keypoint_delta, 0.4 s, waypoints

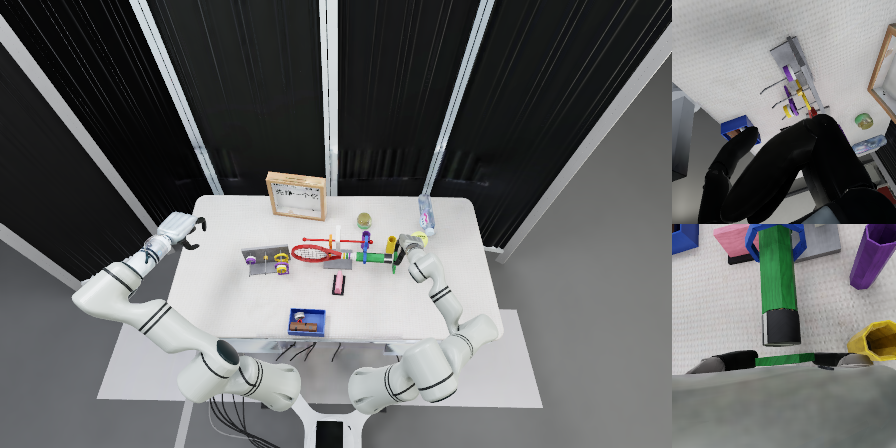R 211 1159 640, -57 81 -13, 13 25 96, 48, tips -19 91 117, -33 131 136, -29 87 77, -41 86 60, -60 81 54. L -435 974 614, 51 86 6, 29 -24 93, 46, tips 19 90 118, 42 127 140, 36 84 80, 49 85 63, 64 81 53. Camera 1255, 0 83 56, 100 1 0

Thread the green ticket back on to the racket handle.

R484500500507512546493488454t500500500 L500500499501498506498502498t500501499l500500500
